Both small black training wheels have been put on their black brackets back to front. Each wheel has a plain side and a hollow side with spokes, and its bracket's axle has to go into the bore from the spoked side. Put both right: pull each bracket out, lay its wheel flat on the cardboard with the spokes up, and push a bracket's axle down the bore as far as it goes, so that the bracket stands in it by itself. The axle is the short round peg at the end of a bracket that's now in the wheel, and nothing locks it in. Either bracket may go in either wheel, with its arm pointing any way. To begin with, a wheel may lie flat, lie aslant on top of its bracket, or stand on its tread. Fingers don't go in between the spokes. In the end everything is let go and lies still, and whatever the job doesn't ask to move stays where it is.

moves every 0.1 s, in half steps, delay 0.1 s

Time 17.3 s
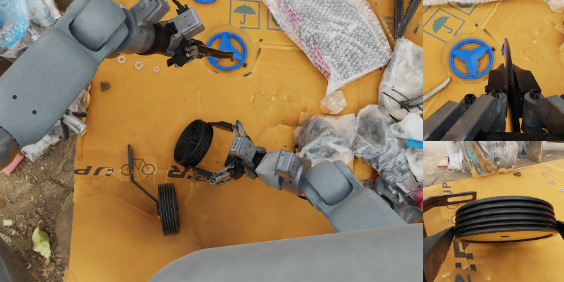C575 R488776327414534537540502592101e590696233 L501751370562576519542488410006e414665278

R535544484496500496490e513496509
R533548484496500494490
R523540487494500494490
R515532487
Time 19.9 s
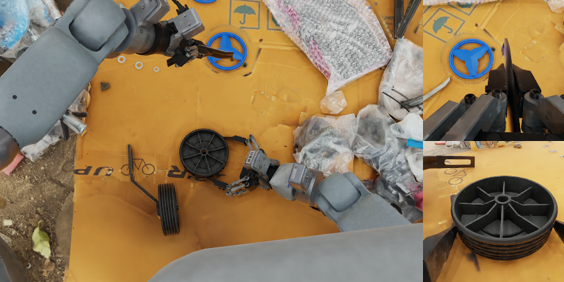C575 R496790324415537536540503592098e590696238 L501751370562576519542488410006e414665278

hold
hold
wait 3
R521492489 L490506475500514500495
R543486481 L479512451502528500495
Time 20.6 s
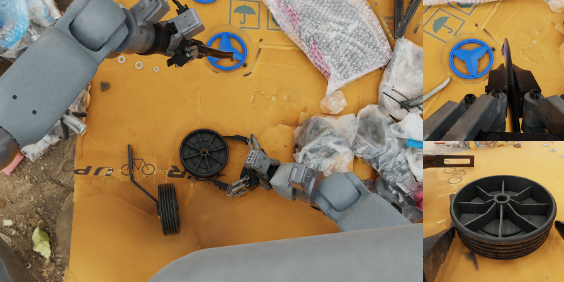C575 R496789324415537537540503591101e592695236 L502750368564575517538488408006e413665278

R556474473 L469516448502528500495
R554460473 L475510454500524498495
R550450477 L480506461500524498495
R527470486 L477506454500528498495
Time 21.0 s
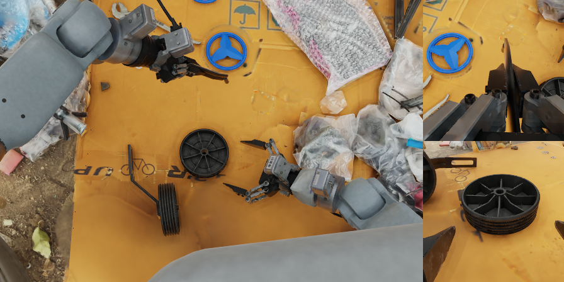C575 R508783319415538536540503591101e600692231 L497752358567574504519488403006e410663277

R506488494 L471506444500530498495
R496496498 L468508440502532496495
L470508440502534494495
L472514440501532492495
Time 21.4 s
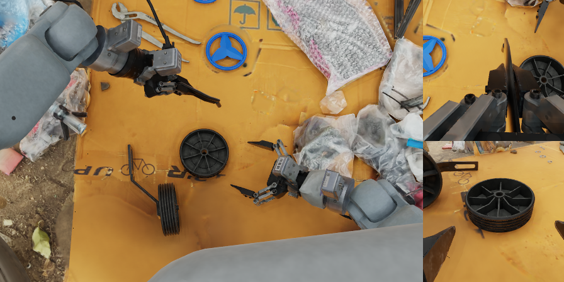C575 R509781318415538536540503591101e603691229 L493753345569572489495489401006e408661277

L471518444501530492495
L482516467500518496495
L488522471500516496495
L494524468501520492495
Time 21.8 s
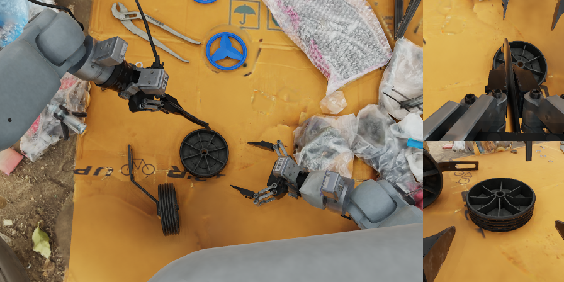C575 R509781318415538536540503591101e603691229 L488755337569569479480491402006e408662277

L488530467500518494495
L491520481500510498495
L497518492500508498495
L502520494500510496495
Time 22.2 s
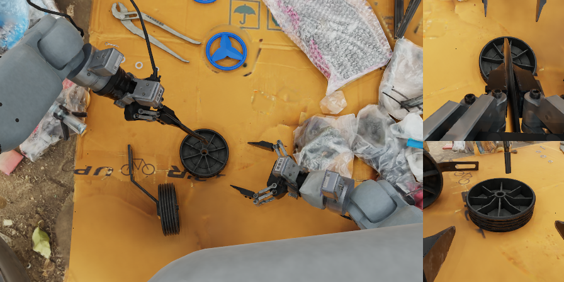C575 R509781318415537536540503591101e603691229 L487760331569566472468493405006e412664278

L500522494500510496495
L498520496500508498495e529500522
L498518496498506498495e527498522
L496518496500508498495
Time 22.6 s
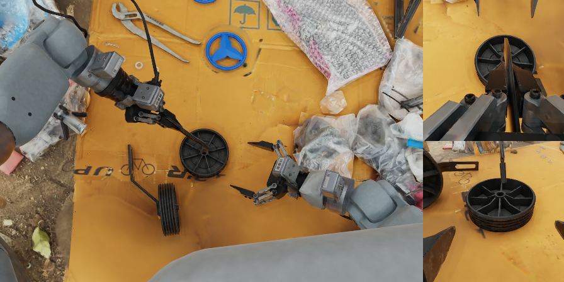C575 R509781318415537536540503591101e603691229 L487763330569564467462494408006e418665281

L496516498500506498495
Re492504494 L498514498500504498495
Re492504494 L502508498
L504504498
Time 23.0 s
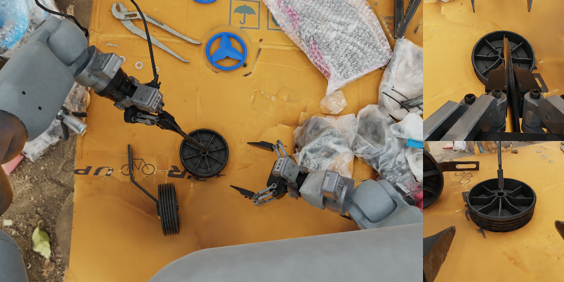C575 R509781318415537536540503591101e602691229 L486765330569564465459495409006e422665283

L504502498
L504500498
L504500498
L504500498
L504500498
hold
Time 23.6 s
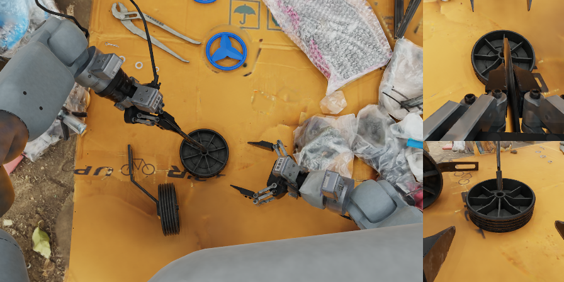C575 R509781318415537537540503591101e602691228 L486765330569564465459495409006e423666284

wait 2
L502510500
L504520498498500500495
L502520498
L496516502
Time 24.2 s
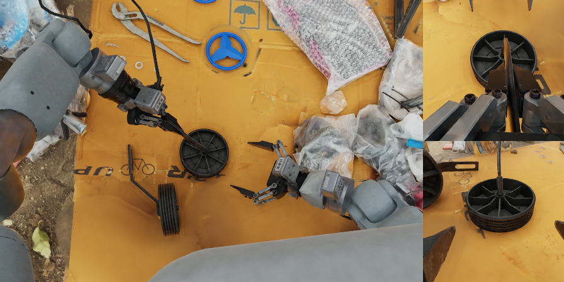C575 R509781318415537536540503591101e602691228 L488768329569563464458494409006e426667284

L488510505
L484508507
L482506507502498506495
L484502505503498510495
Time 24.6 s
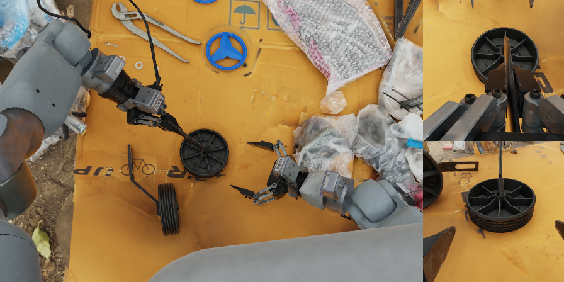C575 R509781318415537536540503591101e602691228 L487769330569563464459494409006e426666285

L494498500509500521495
L504492496512502529495e420452491
L523484487512506525495e438450498
L525486486511506521495
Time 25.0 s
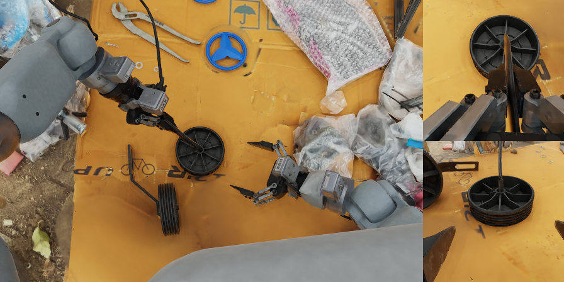C575 R509781318415537536540503591101e602691228 L486769331557577470461493408006e416661283

L517492487509504517495
L511500491507502512495
L508506495505502508495
L502508496502502506495
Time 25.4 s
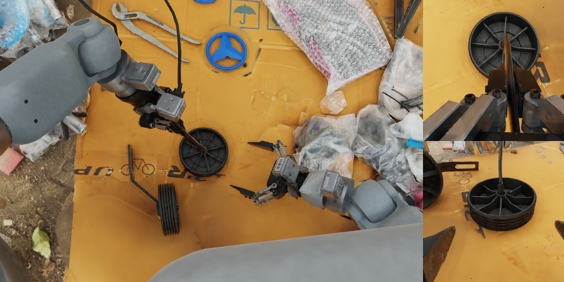C575 R509781318415537536540503591101e602691228 L489770328549583473461494408006e412658283

L498508500
L498508502
L496506502
L496502500
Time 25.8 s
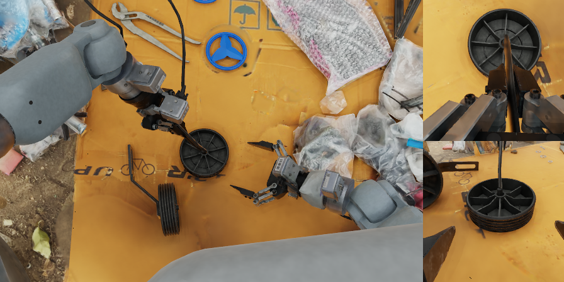C575 R509781318415537536540503591101e602691228 L490771328548584473460493408006e413657284

L498502500
hold
L502498498504500506495
L508494497507500512495
L506498496505502508495
hold
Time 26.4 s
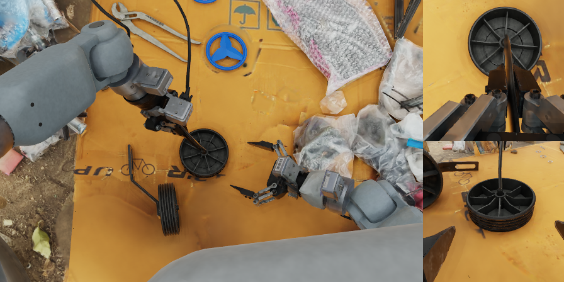C575 R509781318415537536540503591101e602691228 L491770328543587476461494408006e412657284

L498506500
L498510500
L498510500
L498508500
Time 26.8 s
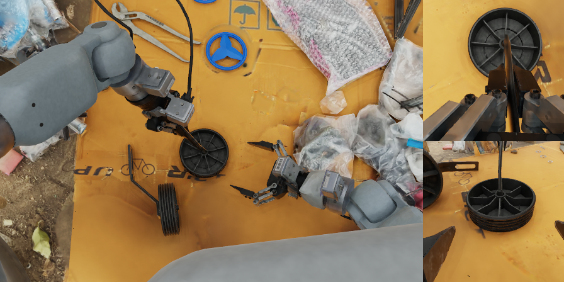C575 R509781318415537536540503591101e602691228 L491770328543587475460494409006e412657284

L498508500
L498508500
L498508500
L498508500
L498508500
L498508500
L498508500
L498508500
L498508500
L498508500
L498508500
L498506500
L500506500502500500495
L500506500
L500504500
L500510500
L500514500
L500514500
L500512500
L500512500
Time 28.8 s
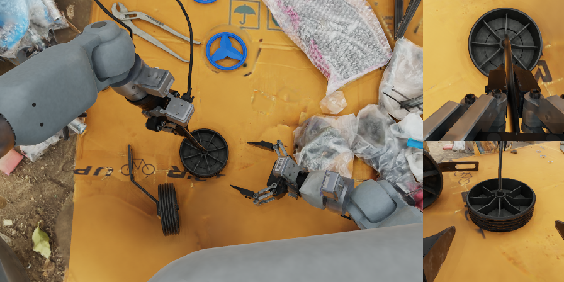C575 R509781318415537536540503591101e602691228 L491771328543587475459495409006e412657284

L500512500
L500512500
L500512500
L500512500
L500512500
L500512500
L500512500
L500512500
L500512500
L500512500
L500510500
L500510500502500500495
L500508500
L500506500
L500510500
L500514500
L500514500
L500514500
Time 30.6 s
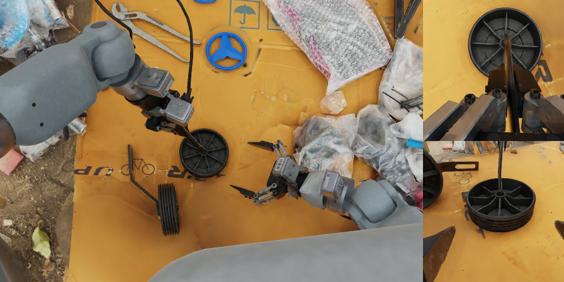C575 R509781318415537536540503591101e602691228 L491771328544586475458495409006e412657284

L500514500
L500514500
L500514500
L500514500
L500514500
L500514500
L500514500
L500514498
L500514498
L500514500
L500514500
L500512500
L500512500502500502495
L500508500
L500506500
L500510500
L500516500
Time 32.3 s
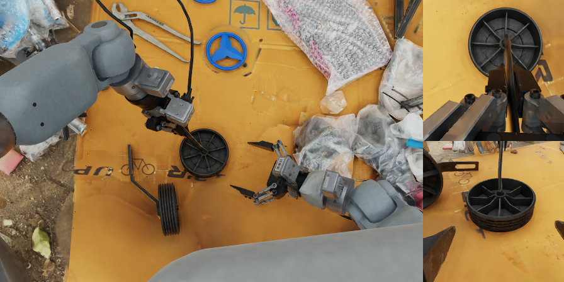C575 R509781318415537536540503591101e602691228 L491771328543587475458495409006e413657284

L500516500
L500514500
L500514498
L500514498
L500514498
L500514498
L500514498
L500514498
L500514498
L500514498
L500514498
L500514498
L500514498
L500514500
L500512500502500500495
L500508498
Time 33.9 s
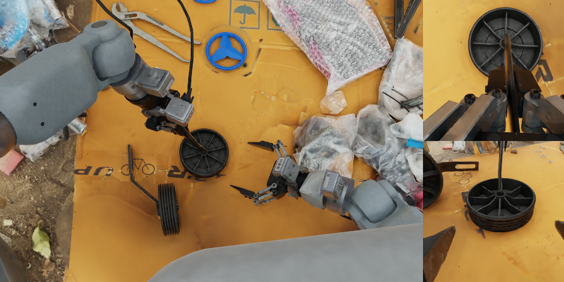C575 R509781318415537536540503591101e602691228 L491771328544586475457495410006e413657284

L500506498
L500510498
L500514500
L500514500
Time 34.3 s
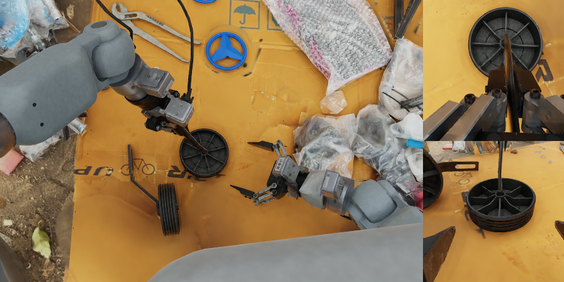C575 R509781318415537536540503591101e602691228 L491771328544586475457496410006e413657284

L500514500
L500514498
L500514498
L500514498
L500514498
L500514498
L500514498
L500514498
L500514498
L500514498
L500514498
L500514498
L500512498504500502495
L502510498
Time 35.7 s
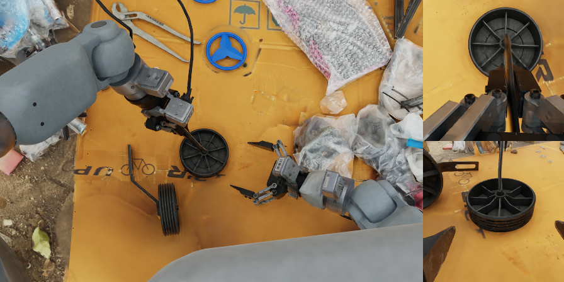C575 R509781318415537536540503591101e602691228 L491771328544587475456496410006e413657284

L502508498
L500508498
L500512498
L500516498
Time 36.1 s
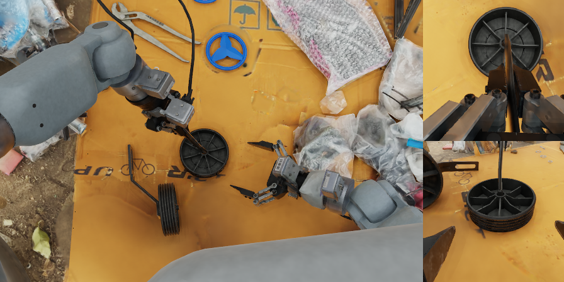C575 R509781318415537536540503591101e602691228 L491770328543587476456496410006e412657284

L500516498
L500516498
L500516498
L500514498
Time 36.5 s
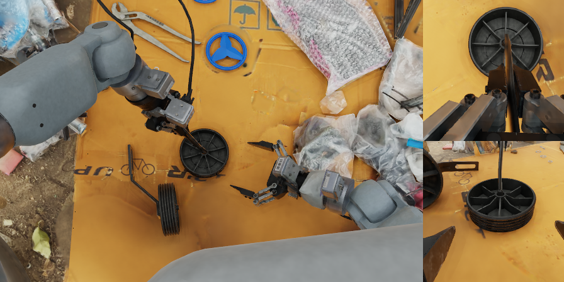C575 R509781318415537536540503591101e602691228 L491771328543587476456497410006e412656284

L500514498
L500516498
L500516498
L500514498
L500514498
L500514498
L500514498
L500514498
L500514498
L502514498504500502495
L502512498506500504495
L502510498
L502510498
L500514498
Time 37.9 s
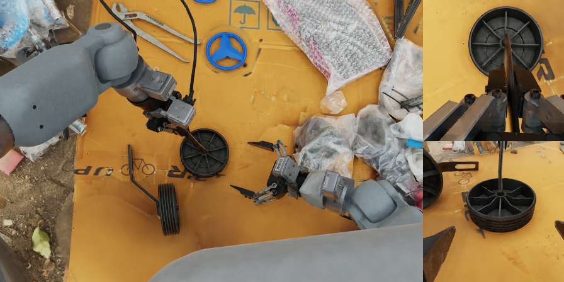C575 R509781318415537536540503591101e602691228 L491770328542588477456498410006e412656284

L500520498
L500518498
L500518498
L500518498
L500518498
L500518498
L500518498
L500518498
L500516498
L502516498
L502516498
L500516498
L500516498
L502516498
L502516498504500502495
L502514498504500504495
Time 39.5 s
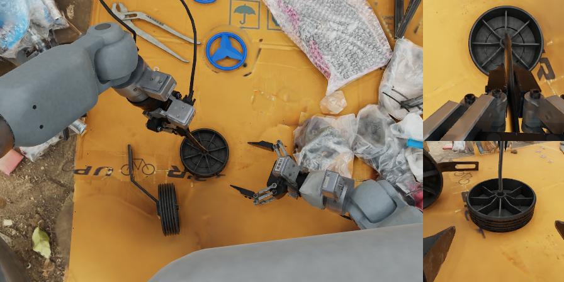C575 R509781318415537536540503591101e602691228 L491771328542588477455498411006e412656284

L502512498
L502510498
L502516498
L502520498
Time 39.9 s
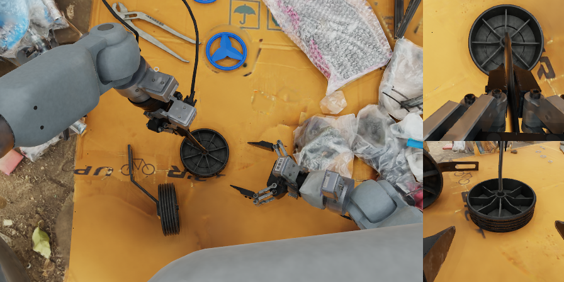C575 R509781318415537536540503591101e602691228 L491771328541589477455498411006e412656284

L502518498
L502518498
L502518498
L502518498
L502518498
L502518498
L502518496
L502518496
L502518498
L502518498
L502518496
L502518496
L502518496
L502516498504500504495
L502514498506500506495
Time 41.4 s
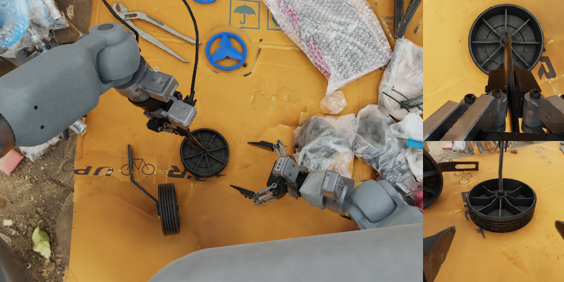C575 R509781318415537536540503591101e602691228 L491771328540589478455498411006e412656284

L504512496506500504495
L500500500500500500495
L500500500500500500495
L498512500
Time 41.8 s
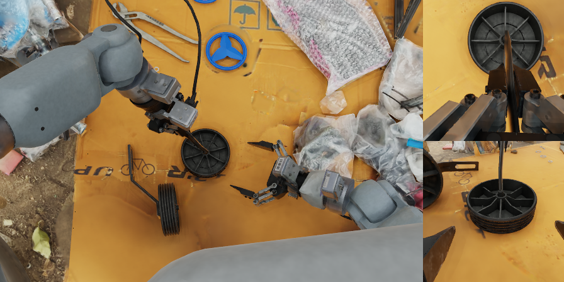C575 R509781318415537536540503591101e602691228 L491771328539589478454498411006e412656284

L500512500
L500510500
L500510498
L500510498
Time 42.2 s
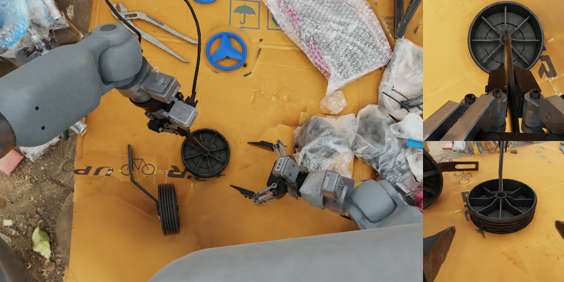C575 R509781318415537536540503591101e602691228 L491771328540589478454498411006e412656285

L500510498500500502530
L500510498500500502530
L500504496500500500524
L498498502500498500508
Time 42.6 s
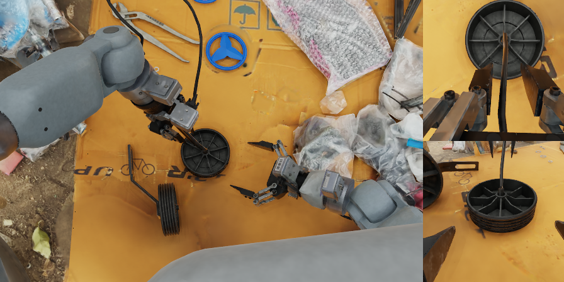C575 R509781318415537536540503591101e602691228 L492773327539589478454498411034e413656285

hold
hold
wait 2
R505474484501494492500 L494484504
R508450470499486484500 L488470507
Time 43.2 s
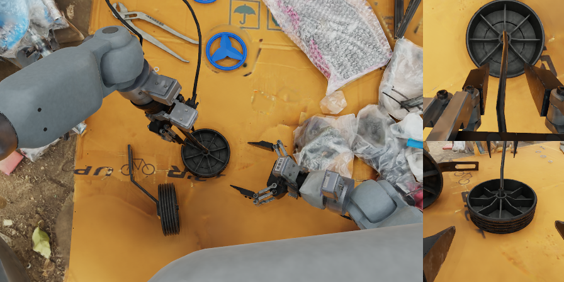C575 R509781317415540535539503592101e605689227 L491772327539589478454498411035e412656284

R508432466499482482500 L485462513
R475422456499478480500 L485454513
R445418444499474478500 L483446511
R429428447499474482500 L485448513
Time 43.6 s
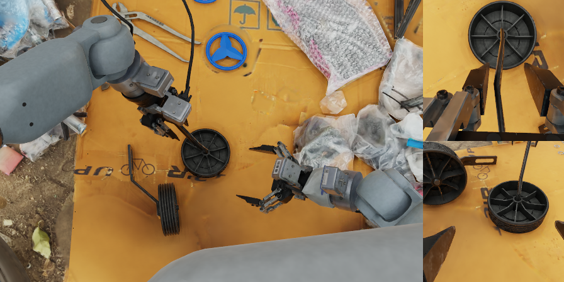C575 R507769308419555522526499597101e614683225 L487763329539589478455497411035e408652284

R431446456499476486500 L489456511
R438458462499480486500 L492460507
R459472477501488492500 L494476506
R453480479501486492500 L500490504
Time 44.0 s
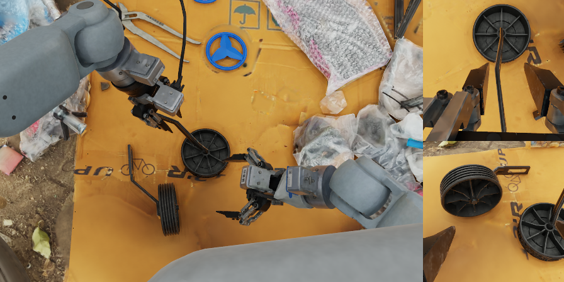C575 R495761300423562511513499599101e614683229 L485756331539590478455498411035e405648283

R446490473497482486500
R430478471499480490500
R451484481500486494500
R463500486498490494500
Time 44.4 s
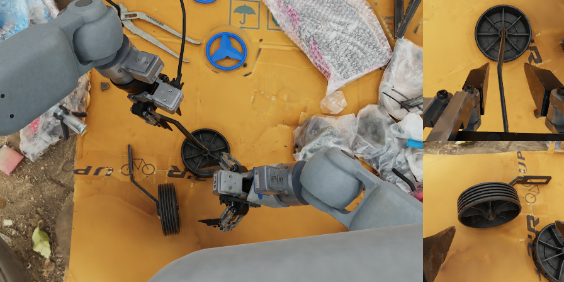C575 R485760295427569502502499600101e610687235 L485756331539589478455498411035e404648283

R469512488499490492500
R469512490498490494500
R476510492498492494500
R480510495498494494500
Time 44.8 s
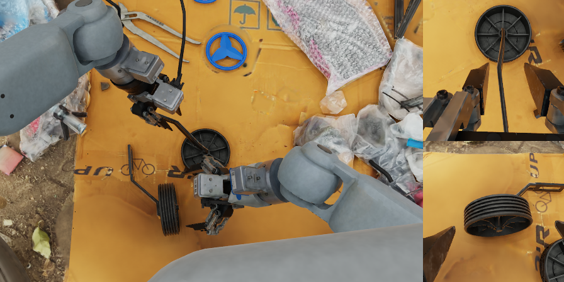C575 R480762293431572497496501600101e606689239 L485756331539589478455498411035e404648283

R482508495500494496500
R486508495500494498500
R488508495498496498500
R488506495498496496500e480510503
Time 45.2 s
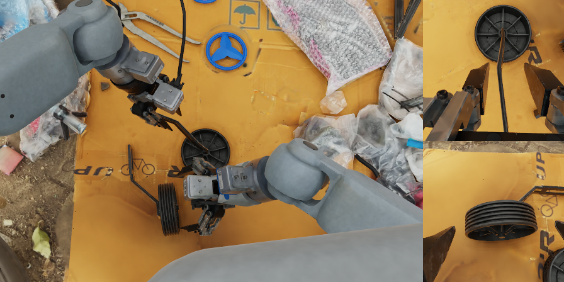C575 R477764292433574494493501600101e602691242 L485756331539589478455498411035e404648283

R486506495498496496500e480510503
R490502499
hold
hold
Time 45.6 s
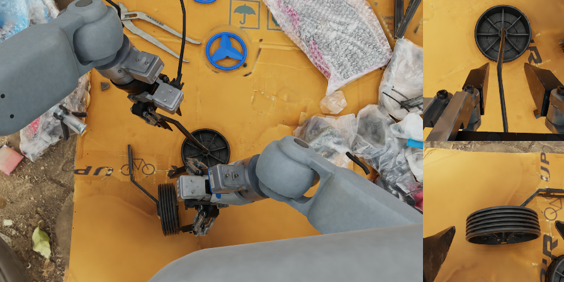C575 R475764291434575492491502600101e599692243 L485756331539589478455498411035e404648283

hold
R494520498
R486534497
R484538497500498500500
R488530499
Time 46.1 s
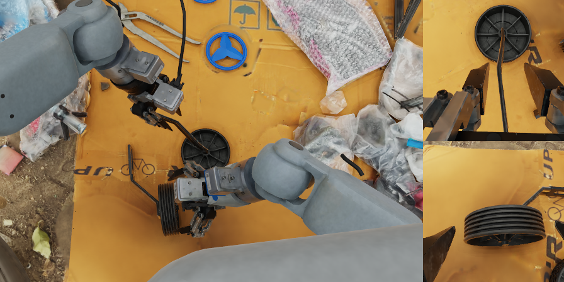C575 R473769290434575492490502599101e598693243 L485756331539589478455498411035e404648283

R492524501
R496514500
R498512500
R500512502
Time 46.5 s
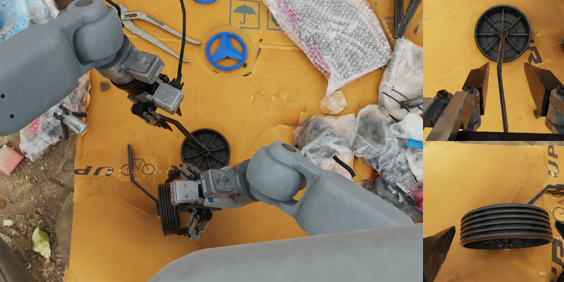C575 R472773291434575492490502599101e595694243 L485756331539589478455498411035e404648283

R500516502
R500516502
R500514500
R500512500
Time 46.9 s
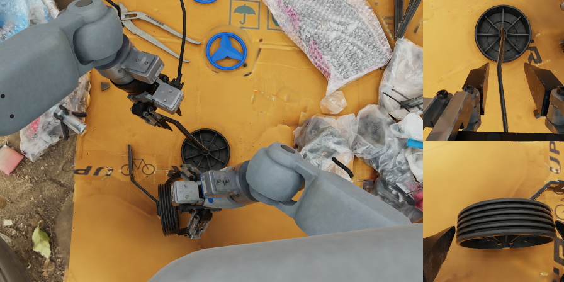C575 R472776291434575492490502599101e595694243 L485756331539589478455498411035e404648283

R498506500
hold
hold
hold
R500502498500500500486
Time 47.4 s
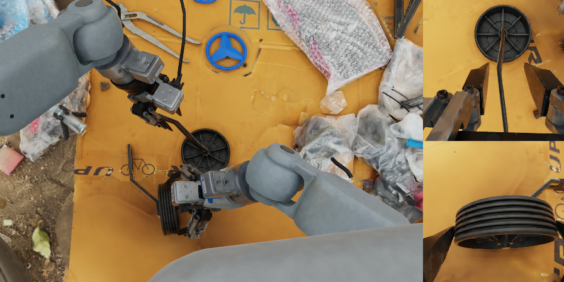C575 R472776291434575492490502599101e594694243 L485756331539589478455498411035e404648283

R500502498500500500486
R500502498500500500488
R500502498500500500488
R500502498500500500488
R512496505499500516490
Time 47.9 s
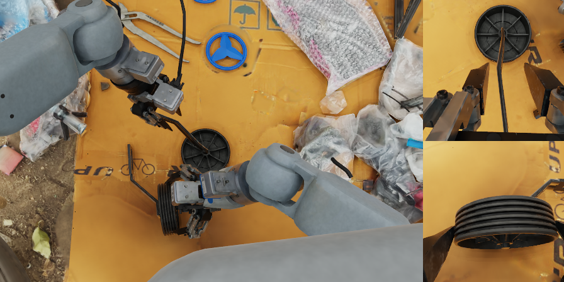C575 R471776291434575492490502599100e595694243 L485756331539589478455498411035e404648283

R523490510496500530490
R543496521494502532490
R541498525494502534490
R535502522494502532490
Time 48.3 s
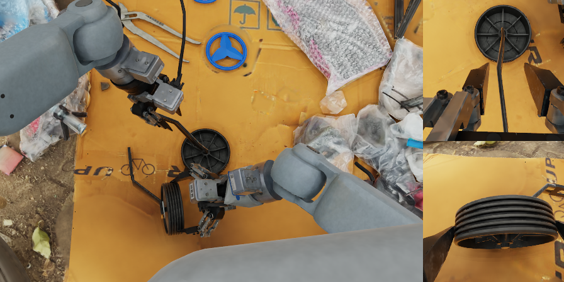C575 R474773291420559489488503599100e598693241 L485756331539589478455498411035e404648283

R533508518494502526490
R527506518495502520490
R519502519497502516490
R515500519499502516490
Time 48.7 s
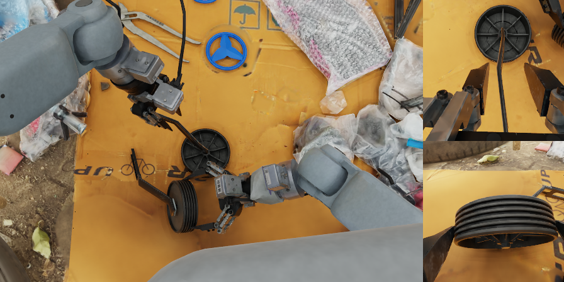C575 R480774293410542487488505599100e598693242 L485756331539589478455498411035e404648283

R513500517499502516490
R515502517497502516490
R513502515497500514490
R507502514500502506490
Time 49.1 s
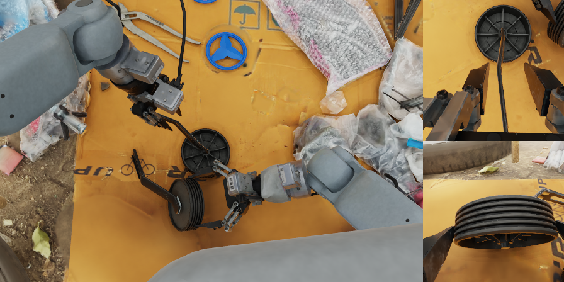C575 R483774294406531486487505599100e595694244 L485756331539589478455498411035e404648283

R503498514
R501498514
R501498512
R501498512
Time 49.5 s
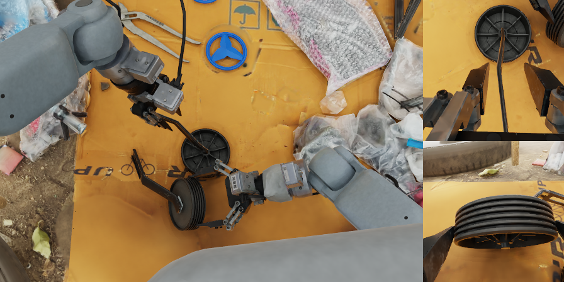C575 R483774294406530486487506599100e594694245 L485756331539589478455498411035e404648283

R501498512
R501498510
R502498506
R500498504
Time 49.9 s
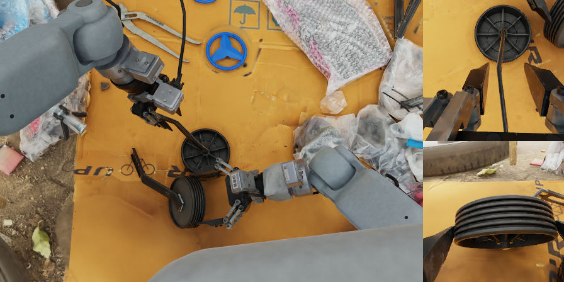C575 R483774295406531487488505599100e594694245 L485756331539589478455498411035e404648283

hold
hold
hold
L485478489511502491516
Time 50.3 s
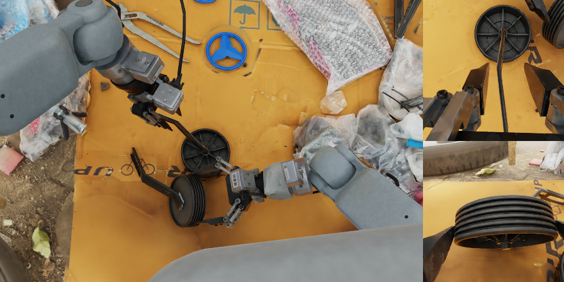C575 R483774295406531487488505599100e594694245 L485756331539589478455498411035e403647282

L471456476521502479516
L457468455525502478512
L466490440525502478500
L485502449513502485500
